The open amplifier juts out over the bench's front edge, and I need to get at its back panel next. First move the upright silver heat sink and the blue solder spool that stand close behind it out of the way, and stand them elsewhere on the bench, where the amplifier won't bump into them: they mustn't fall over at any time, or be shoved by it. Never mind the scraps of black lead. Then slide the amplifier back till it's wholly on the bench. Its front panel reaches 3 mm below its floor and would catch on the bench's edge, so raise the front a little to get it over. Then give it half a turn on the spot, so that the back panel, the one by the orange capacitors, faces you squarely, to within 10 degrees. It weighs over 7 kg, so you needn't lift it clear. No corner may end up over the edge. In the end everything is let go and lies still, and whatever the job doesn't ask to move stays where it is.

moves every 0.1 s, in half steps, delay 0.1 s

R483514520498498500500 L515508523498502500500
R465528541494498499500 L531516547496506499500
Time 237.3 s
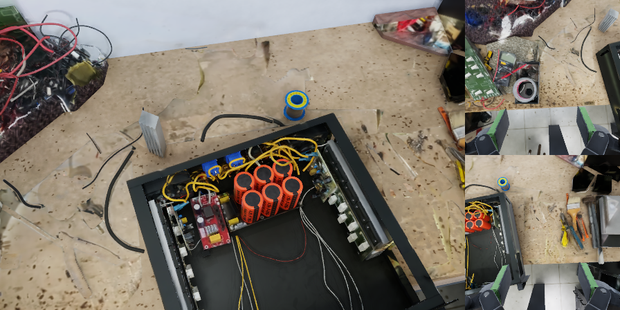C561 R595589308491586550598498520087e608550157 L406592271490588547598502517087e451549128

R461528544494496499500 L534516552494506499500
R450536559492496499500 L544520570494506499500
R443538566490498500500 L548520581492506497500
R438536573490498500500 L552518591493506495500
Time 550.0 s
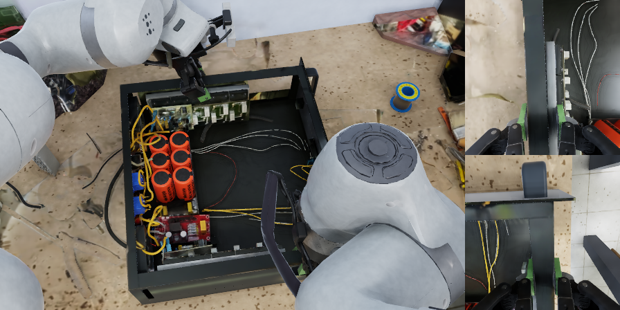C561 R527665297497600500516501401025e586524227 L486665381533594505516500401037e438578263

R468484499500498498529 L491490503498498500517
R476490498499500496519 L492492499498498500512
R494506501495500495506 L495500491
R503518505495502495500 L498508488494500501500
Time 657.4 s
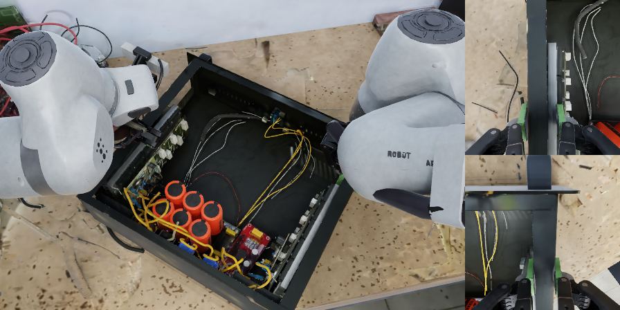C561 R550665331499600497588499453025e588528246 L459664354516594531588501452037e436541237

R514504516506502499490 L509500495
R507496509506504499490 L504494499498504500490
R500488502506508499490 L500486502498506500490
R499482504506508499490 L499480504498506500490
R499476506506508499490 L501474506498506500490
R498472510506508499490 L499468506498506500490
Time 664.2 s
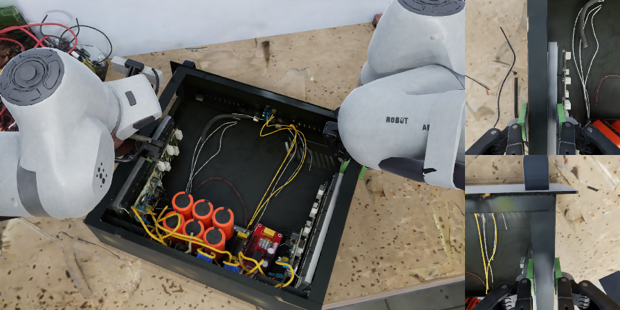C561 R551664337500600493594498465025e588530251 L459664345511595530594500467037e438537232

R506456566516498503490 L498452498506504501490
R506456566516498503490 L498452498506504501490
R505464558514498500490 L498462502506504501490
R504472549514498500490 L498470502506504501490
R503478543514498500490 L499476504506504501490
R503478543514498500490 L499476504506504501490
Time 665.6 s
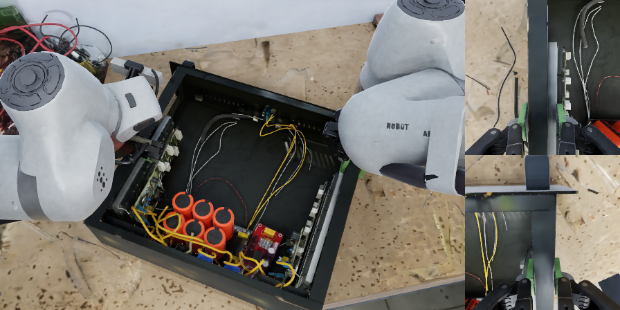C561 R551664337500600496594498466025e588530251 L459664345511595531595500468037e439537232

R501502520508500499490 L499500508
R501502520508500499490 L499500508
R501502520508500499490 L499500508
R501502518508500499490 L499500508
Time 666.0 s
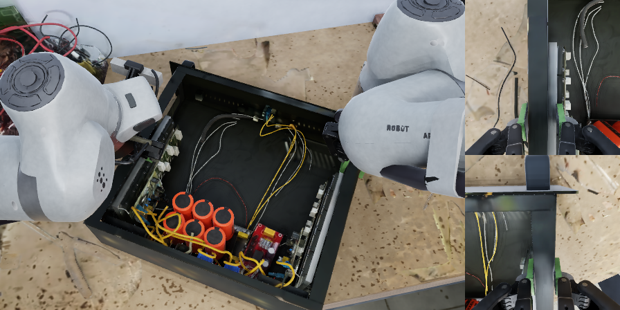C561 R551664337500600496594498467025e588530250 L459664345511594531595500468037e439537232

R501502518508500501490 L499500508
R501502518506502501490 L499500508
R501502518506502501490 L499500508
R501502518 L499500508
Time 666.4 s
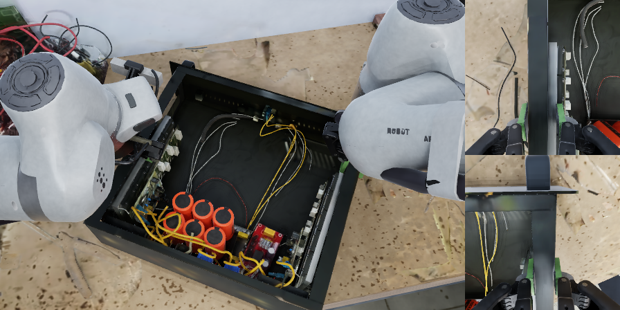C561 R551664337500600497594499467025e588530250 L459664345511594531595500468037e439537232

R501502518 L499500508
R501502518 L499500508
R501502518 L499500508
R500494510506502501490 L499494506504506501490
R500488502506504501490 L500486502504506501490
R499482504506504501490 L501480504504506501490
R499476506504504501490 L501474506502506500490
R498470510 L501468506502506500490
R498466514 L499462508502506502490
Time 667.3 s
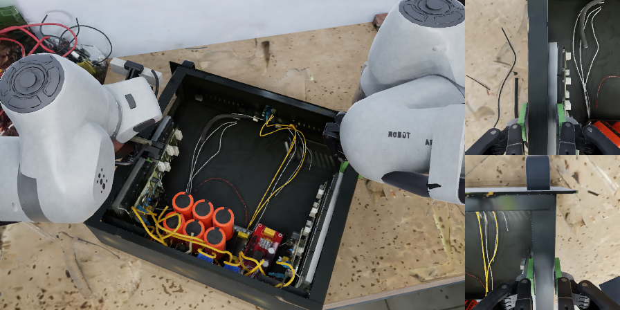C561 R551664337500600498594499467025e588530250 L459664345511594532595500468037e439537232

R499460520 L499454508502506502490
R498454524504504503490 L498448510502506502490
R500448528504504503490 L498442510504506503490
R499442532504504503490 L498436512504506503490
R498436536504504503490 L496430512504506503490
R500430540503504505490 L496424512504506503490
R499430544505504505490 L496424512504506503490
R501430547505504505490 L494424509504506503490
R500430549505504505490 L494424509504506503490
R502430553505504505490 L493424507504506503490
R501430555505504505490 L493424507504506503490
R503430557505504505490 L491424505504506503490
R503430559505504505490 L491424505504506503490
R502430563505504505490 L491424503504506503490
R502430565505504505490 L491424503504506503490
R501430567507504505490 L492424501504506503490
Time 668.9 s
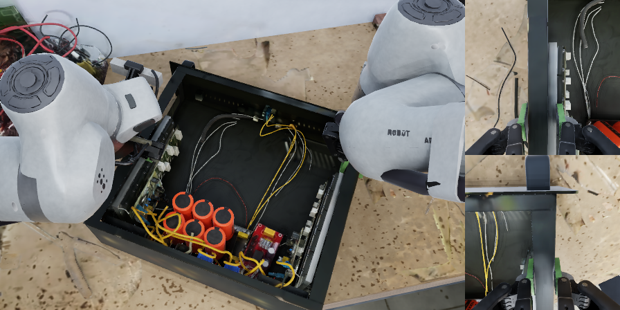C561 R551664337500600497594499467025e588530250 L459664345511594532595500468037e439537232

R501430569507504505490 L492424499504506503490
R501430571507504507490 L492424499504506503490
R500430575509504508490 L490424496504506503490
R502430577509504508490 L490424496504506503490
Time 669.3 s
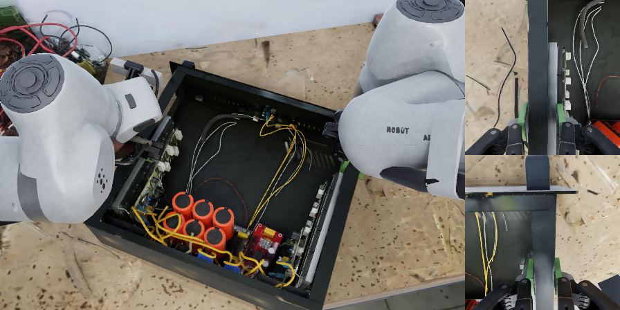C561 R552664337501600497594498467025e588530250 L459664345511594532595500468037e439537232

R502430579509504508490 L491424494504506503490
R501430581509504508490 L491424494504506503490
R501430583509504508490 L491424492504506503490
R501430585511502508490 L491424492504504503490
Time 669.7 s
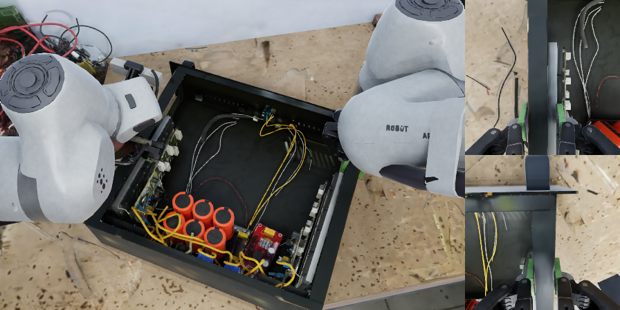C561 R552664338501600496594498467025e588530251 L459664345511594531595500468037e439537232

R500430587511502508490 L491424491
R500432587511500508490 L491424491
R500432589511500508490 L492424489504502503490
R500432589511500508490 L492424489
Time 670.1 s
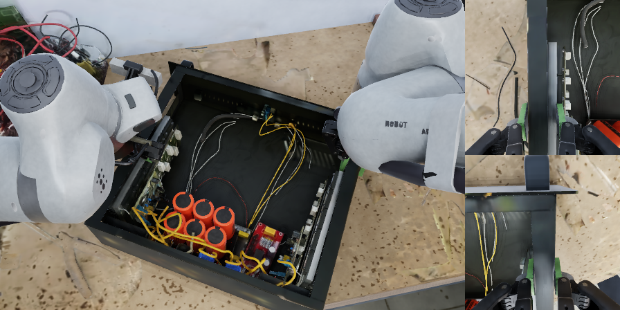C561 R552664338501600496595498467025e588531251 L459664345510594531595500468037e439537232

R498432589511500508490 L492424489
R498432587511500506490 L492424487504502503490
R498432587511500506490 L492424487
R498432587511498506490 L492424487504500503490
